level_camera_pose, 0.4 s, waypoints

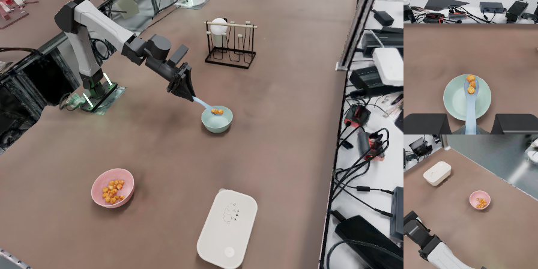R -106 610 706, 77 53 -36, -42 -1 -91, 14. Camera 733, -9 76 65, 99 11 0
R473652427577553464458499409014

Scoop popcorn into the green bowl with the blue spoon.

R475652428578553467462499408000
